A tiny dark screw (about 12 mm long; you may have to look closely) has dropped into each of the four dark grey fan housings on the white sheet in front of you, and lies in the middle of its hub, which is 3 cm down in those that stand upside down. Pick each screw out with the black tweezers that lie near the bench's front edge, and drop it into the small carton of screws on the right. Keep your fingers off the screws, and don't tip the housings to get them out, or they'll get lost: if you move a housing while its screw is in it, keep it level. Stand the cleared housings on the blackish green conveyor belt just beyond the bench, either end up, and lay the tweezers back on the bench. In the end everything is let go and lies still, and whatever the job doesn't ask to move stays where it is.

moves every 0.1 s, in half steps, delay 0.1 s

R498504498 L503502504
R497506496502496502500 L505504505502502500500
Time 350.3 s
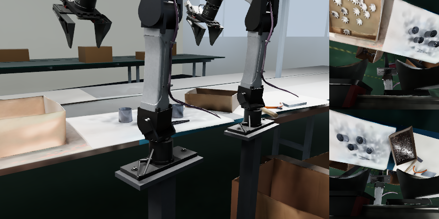C514 R542506564468588535573500568087 L440504470467588535573501568087

R490522488505490505500 L516516520505506503500
R484530478512482510500 L527522536510510508500
R479536461515472514500 L543526549512514510500
R471540450515464518500 L552522550516514511500
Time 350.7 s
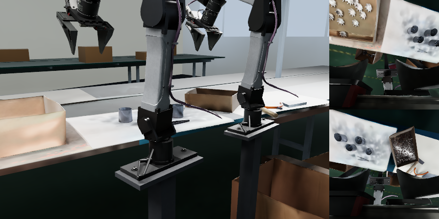C514 R540512564465587536571500570087 L442509475468587538577500564087

R474532456511468514500 L544516539514510510500
R472538456511466514481 L543520537514510510473
R466542459511464518481 L543524545514512510473
R470538459509466517489 L539520538512510508485
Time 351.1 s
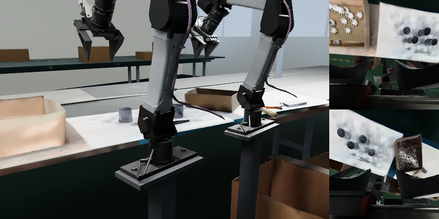C514 R537520558454581536561499579074 L449515483468583547583500556068

R470536455509466517500 L540522540514510508500
R465540453512462520500 L541524546516510509500
R470536457509466517500 L539520538514508508500
R470538455507464517500 L539522538514508508500
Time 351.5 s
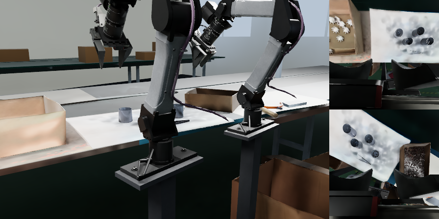C514 R533528553443575533549499587069 L456521492470578554587500548060

R464542456508462521500 L538522544516510509500
R470538455505466517500 L537520538513510506500
R469538453505464519500 L537522538513510506500
R465540453506462521500 L539522546516510507500
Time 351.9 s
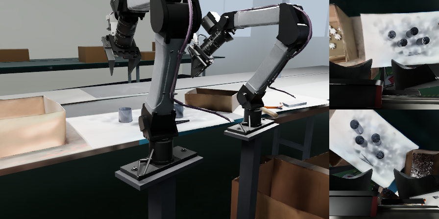C514 R529537548431568526535499594069 L463528500472573562591500541060

R470536455505464519500 L537518538515510505500
R469538451504462520500 L537522538515510505500
R465540449504462524500 L539522546517512505500
R469536451502464520500 L535518538513510506500
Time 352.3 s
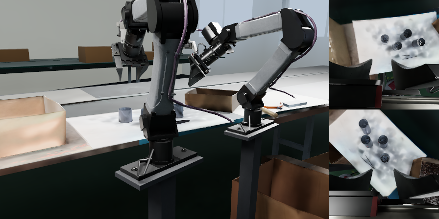C514 R525545544423561519523499597069 L469533508475568569594500534060

R470542444500462520500 L535522538513510504500
R464546446502458524500 L537530546513510504500
R473536450501464518500 L528528534507508503500
R476540445497464519500 L522526522502506502500
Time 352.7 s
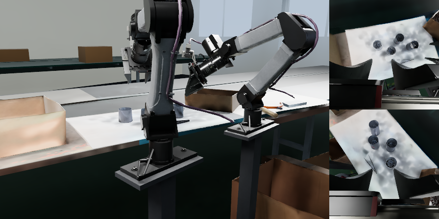C514 R520553539415553507508499600069 L475537515480561576597500526060

R471538450500462520500 L516512520506504501500
R477542449495464517500 L514508520506504501500
R481538449494468513500 L510508512
R482528455494470513500 L505504507
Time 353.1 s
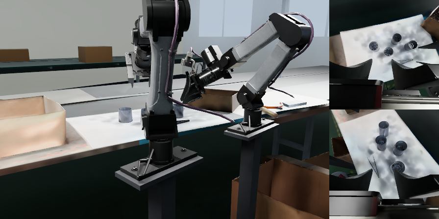C514 R516562534411544494493499600069 L478541518482560578597500523060

R484522458496474513500 L503498506
R487520462496476511500 L503498506
R492514467497480509500 L503498508
R493510471497482507500 L503498506
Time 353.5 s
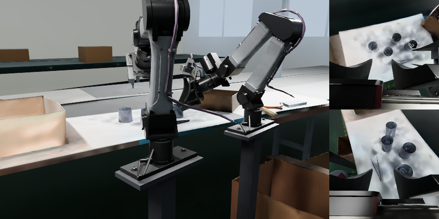C514 R514566530409540486485500599069 L478541519482560578597500522060

R491508473497482509500
R491508473497482509500
R493510471497484507500
R495506474499486506500
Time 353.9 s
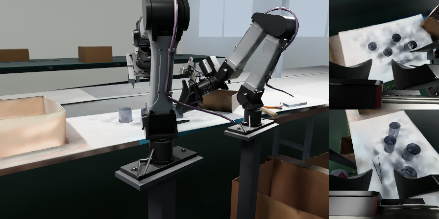C514 R513568529409537482481500598069 L478541519482560578597500523060

R496504478499488506500
R496502480499488504500
R497500482499490504500
R497496482499490504500
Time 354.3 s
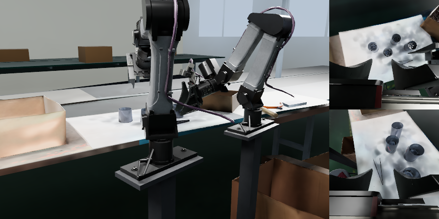C514 R512569528409536480478500598069 L478541519482559578597500523060

R497496484499490504500
R497496484498492502500
R498496486501492504500
R498496490501494504500
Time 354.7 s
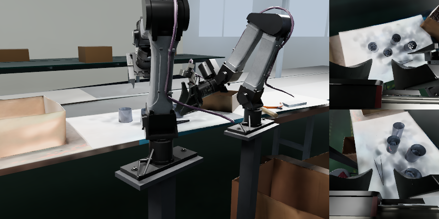C514 R512569527409536478477501597069 L479541519482559578597500523060

R499496492
R499498494
hold
hold
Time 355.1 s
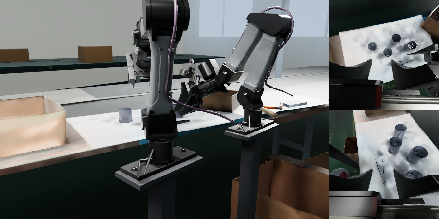C514 R512568526409534476474500597069 L479541519482559578597500523060

hold
hold
L502500502502500502460
L504502501504500501460
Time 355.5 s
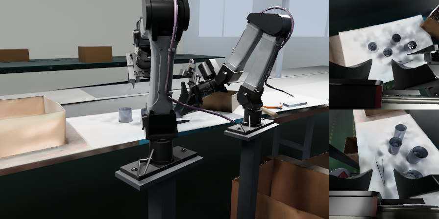C514 R512568526409534476474500597069 L479541519482559579597500523052

R500500500 L519512503511500502460
R500502500 L531518505519500505479
R497508494500498500500 L547526504525498506490
R492514491500496498500 L553528503532496507500
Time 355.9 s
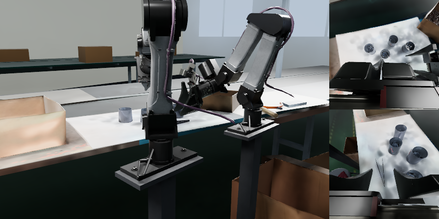C514 R512568526409533476474498597069 L485545522483550585598500520000

R492526487497494496500 L553532501532494507500
R494532489497496494500 L544534498528490507500
R498530490497498494500 L524530498517490505500
R501528494 L515536495511488506500
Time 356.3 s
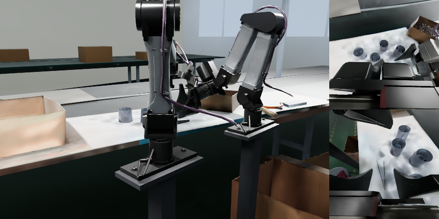C514 R510571524410533472470498595069 L494548523483532593598499519000

R500528500 L512528498511490504500
R502528502497502494500 L516526499509492504500
R502526502497502494500 L510524498507494505500
R502522502 L508520499507494505500
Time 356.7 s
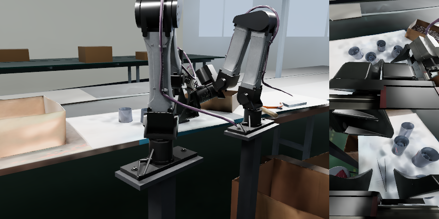C514 R510574523410533471469498595069 L499552524480523595598498521000

R502522502 L506518499505494505500
R502524502 L506518499503496504500
R502522502 L504514499503496504500
R502520502497502496500 L502512500
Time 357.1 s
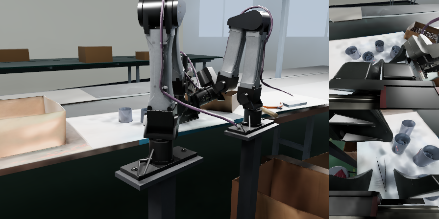C514 R510576523410533471469498595069 L501554524479518596597498522000

R502520502 L500510500
R504518501497502494500 L498508500
R504514499497502494500 L498504500
R504512501497504494500
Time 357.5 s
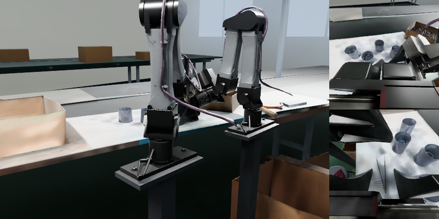C514 R509577523410533471469498595069 L501555524478517596597498523000

R504512501497504494500
R504514501497504494460
R504514501497504494460
R505512503499504494460
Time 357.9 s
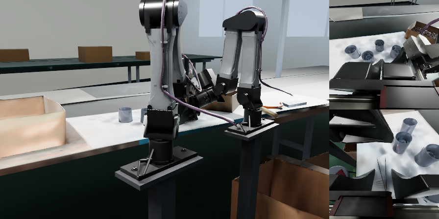C514 R509577522410532470468499595041 L501555524477518596597498524000

R503510506499504496483
R503510506499504496490
R503510506499504496500
R505510505499504494500
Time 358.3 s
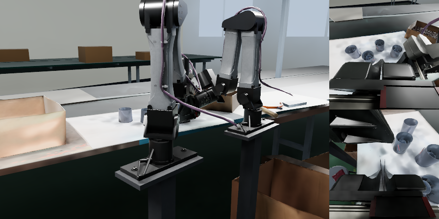C514 R509577522410532470468499595014 L501555524477518596597499524000

R505510505499504494500
R503510506501504496500
R503508508501504496500
R503510506499504496500
R503508508501504496500
R505510505499504494500
R503510506499504496500
R503508508501504496500
R505510505499504494500
R503510506501504496500
R503508508501504496500
R503510506499504496500
R503506508501504496500
R505506505499504494500
R503490506501504496500
R503476506
R499452508
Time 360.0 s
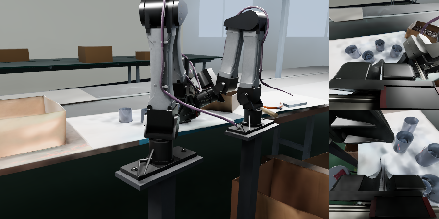C514 R510577522411534470468501595013 L501555524477518596597499523000

R494430511505502505500
R483404517510502512500
R475386521513500516500
R477384518511500516500
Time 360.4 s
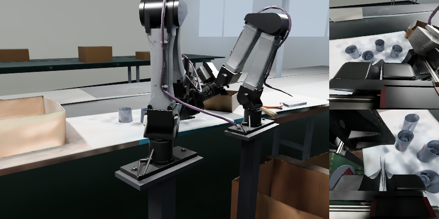C514 R513572521413539471471506595013 L501555524477518596597499523000

R478388516511498514500
R480398514509498515500
R482406511509498515500
R483422509508498513500
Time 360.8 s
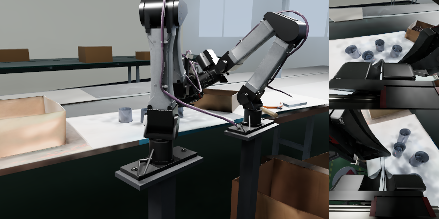C514 R512560522412539472471505596013 L501555524477518596597499523000

R485432509508498513500
R485444507506498513500
R485450507506496513500
R487454506506496511500
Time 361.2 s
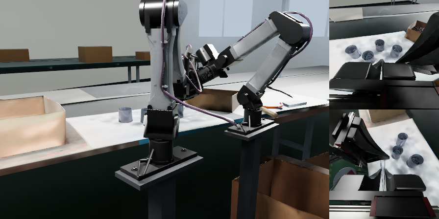C514 R512556522412539472471504596013 L501555524477518596597499523000

R487456504506496511500
R487458504506496513500
R487458504506496513500
R489464504506496511500
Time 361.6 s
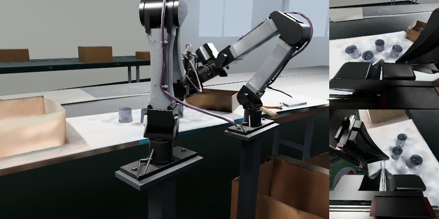C514 R512554523412538472471503596013 L501555524477518596597499524000

R492474501504496509500
R498486498501498506500
R500494498
hold
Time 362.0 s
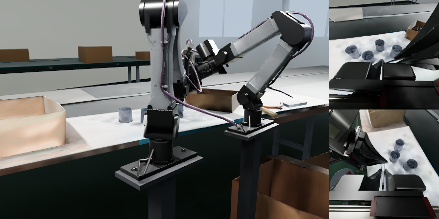C514 R510550523410535472470499595013 L501555524477518596597499524000

hold
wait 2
L500494500502500502500
L500488500504500501500
R502504500499500496500 L500470500509502503500
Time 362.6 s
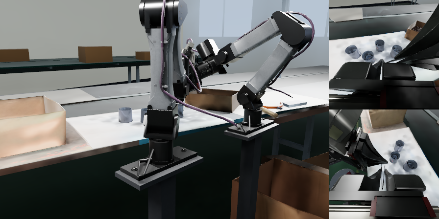C514 R510550523410534472470499595013 L501555524477517596597499523000

R502504500 L498456498513502504500
R500504500502500489500 L499450494513502504500
R500502502505500483500 L500454488511500504500
R499504504511502472500 L504470467507500503500
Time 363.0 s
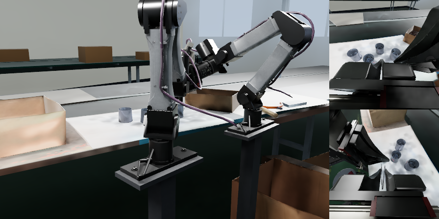C514 R511550522412538470470504595013 L502549524478511597597498523000

R497506509520502466500 L507484448
R493504516526502461500 L499494435
R492504522527502459500 L490502435494496503500
R474494527527500461500 L460506446488490502500
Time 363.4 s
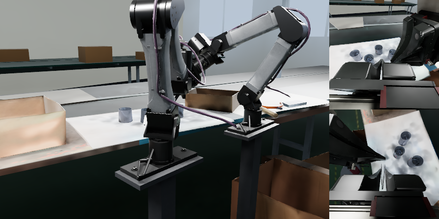C514 R511549520422554470469507595013 L504545518479509597598498521000

R461484529526498465500 L435508455484486499500
R442476531525498471500 L416506464483484495540
R434476530522496476500 L414500471484486491540
R436480528519496480500 L428494482486492488540
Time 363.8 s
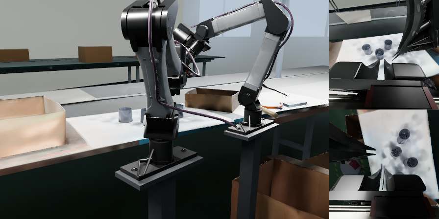C514 R503544523434570473467505594013 L492547510469521593595504531026

R434488528517494481500 L439480491492494487540
R429494525515492481500 L442474496494496487539
R421496524515492483500 L440476492492496487521
R446502518514492487500 L461478497496500491500
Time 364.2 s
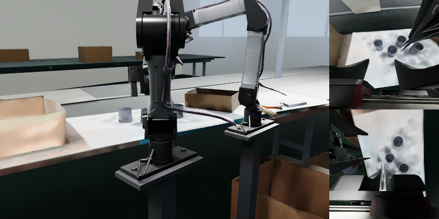C514 R491540527442577475465504593013 L479548506461533586592504540082

R446506516514492485500 L461476497496500491500
R438506517513492483500 L450480493492498489500
R420508520513490483500 L433480490490494490500
R426514519513490483500 L430482492488496490500
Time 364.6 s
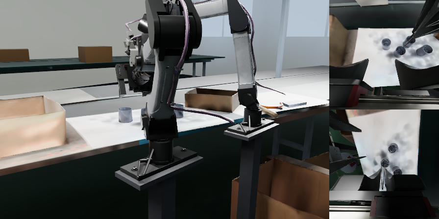C514 R480539529448582476462503592013 L469547504458540581589501546084

R432514518516490485500 L429488490484498491500
R440512515514490485500 L433488492486498490500
R453514512512490488500 L442486492488500492500
R467516510511492492500 L450488495490500492500
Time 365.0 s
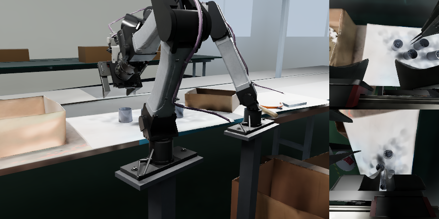C514 R468539532455586477459503591013 L455546501454551573585501553084

R479516508511494492500 L459490495493502493500
R485514505509494492500 L467490496495502495500
R488516502509494492500 L477490498495502497500
R494520501507494493500 L481490497
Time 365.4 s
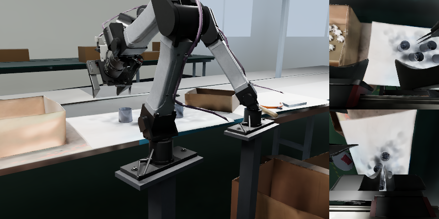C514 R464538533456587478458502591013 L448545500454557568583501556084

R498520498507494493500 L481492497497502496500
R498518498507494493500 L481492495
R500518498505494493500 L484492499497502496500
R500520498505494493500 L483492497497502496500
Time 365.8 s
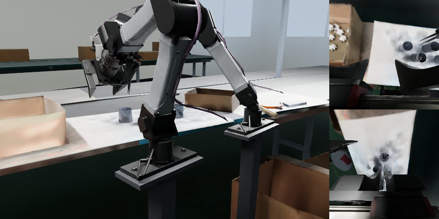C514 R463538534457588479458501591013 L445545499454559567583501556084

R500520498505496493500 L487492498
R500520498505496493500 L489492498
R502518500505496493500 L492492499500502498500
R502510500 L494494499
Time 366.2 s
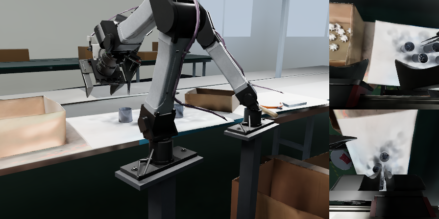C514 R463540533460589479456501590013 L443545499454560565582501557084

L496494501
L498494498
L498494498
L498492498
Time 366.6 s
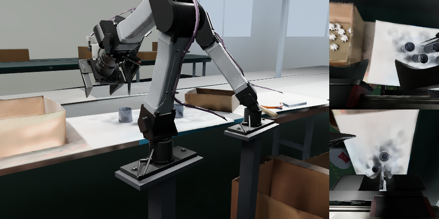C514 R463541534460590480455500590013 L442545499454561565582501557084

L498492498
L500494500
L500496502
hold
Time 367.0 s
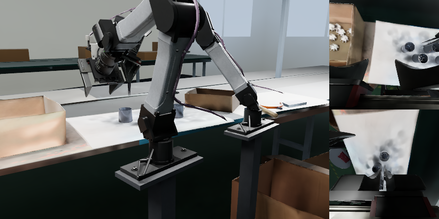C514 R463541534460590480455500589013 L442544499455561565582500557084

hold
hold
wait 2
R498500500
hold
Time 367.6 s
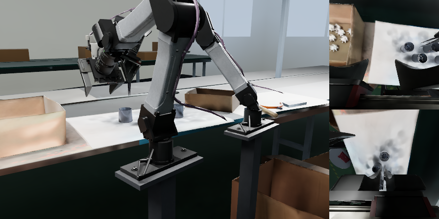C514 R463541534460590480455500589013 L442544499455561566583500556084

R493504497
R491508496
R487522494
R487534494
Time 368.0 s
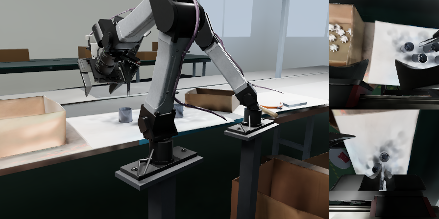C514 R462541533460590480455500589013 L442544499455561566583500556084

R491544497
R503554495497502494500
R508540497
R509522496
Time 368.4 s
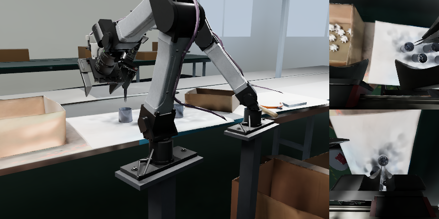C514 R460549533460589480454500589013 L442544499455561566583500556084

R509508496
R508500499
R508498499
R508496497
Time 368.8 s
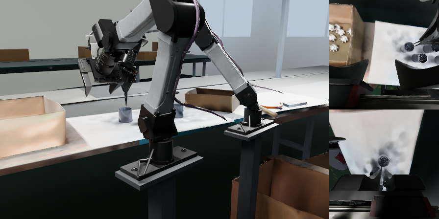C514 R460550533461590479454500589013 L442544499455560566583500556084

R506494499
R504486499
R502486500
R500490500
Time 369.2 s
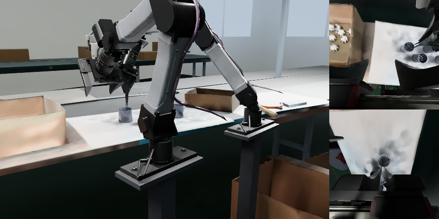C514 R461552532462590479455502589013 L442544499455560566583500556084

R498508500
R498526500
R500540500
R500540500
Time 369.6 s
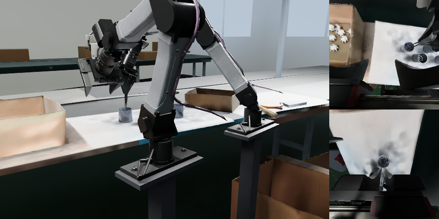C514 R460553533460589480455500589013 L442544499455560566583500556084

R500532500
R500528500
R500524500
R500524500
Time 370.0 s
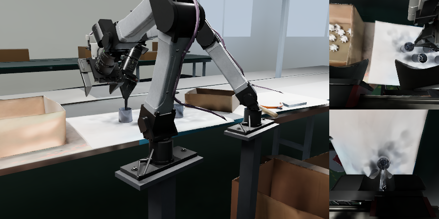C514 R460558533460589480455500589013 L442544499455560566583500556084

R500522500
R500522500
R500524500
R502522500
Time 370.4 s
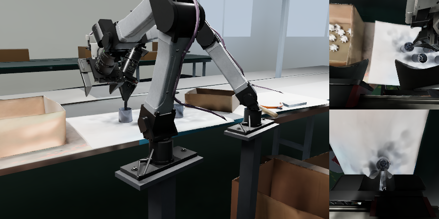C514 R459560533459589480455500589013 L442544499455560566583500556084

R502518500
R500514500
R500512500
R500512500
R500512500
R500512500
R500512500
R500512500
R500512500
R500512500
R500510500
R500510500
R500510500
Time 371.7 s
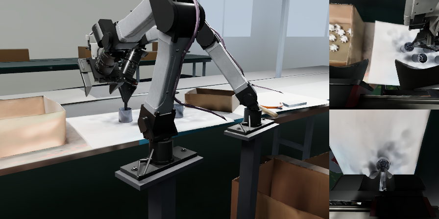C514 R460561533460589480455500589013 L442544499455560566583500556084

R500506500
R500504500
R500504500
R500504500
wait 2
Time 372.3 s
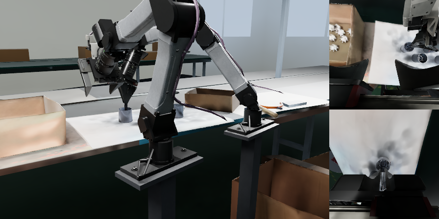C514 R460562533460589479455501589013 L442544499455560566583500556084

hold
R500502500500500500495
R500502500500500500495
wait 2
R500498500
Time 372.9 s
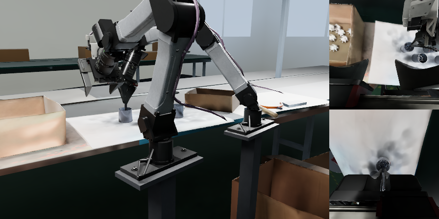C514 R459562533460589479455501589007 L442544499455560566583500556084

R500496500
R500484500503500504500
R500472500503500508500
R500450500504500511500
R500428500505500515500
R502404500508500521500
